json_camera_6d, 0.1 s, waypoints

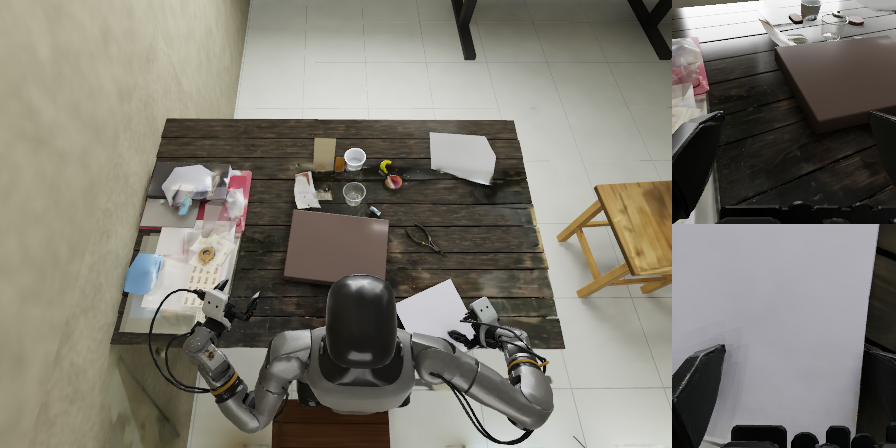R 337 272 1068, -40 3 92, 87 -31 39, 82. L -229 157 976, 38 -65 66, 92 33 -21, 82. Camera 1091, 1 -46 -89
{"right": {"position": [0.337, 0.272, 1.068], "rotation": [-0.301, -0.949, -0.094, 0.868, -0.313, 0.386], "gripper": 0.082}, "left": {"position": [-0.229, 0.157, 0.976], "rotation": [0.082, -0.688, -0.721, 0.921, 0.330, -0.210], "gripper": 0.082}}

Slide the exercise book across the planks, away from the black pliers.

{"right": {"position": [0.321, 0.287, 1.057], "rotation": [-0.148, -0.979, -0.140, 0.930, -0.186, 0.316], "gripper": 0.082}, "left": {"position": [-0.229, 0.157, 0.976], "rotation": [0.083, -0.688, -0.721, 0.920, 0.330, -0.209], "gripper": 0.082}}
